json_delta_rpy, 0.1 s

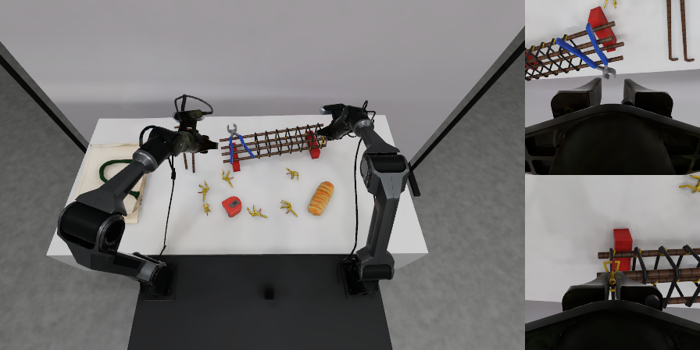R 512 -271 153, 34 11 -93, -18 98 5, 6. L 378 182 289, 56 -19 -80, 21 97 -9, 26. Camera -161 3 1003, 51 -1 -86, -1 -100 1

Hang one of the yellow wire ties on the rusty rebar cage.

{"right": {"grip": 0.01}, "left": {"position": {"x": 2.7, "y": 8.4, "z": 2.5}, "rotation": {"roll": 0.3, "pitch": -0.3, "yaw": 0.6}, "grip": 0.25}}
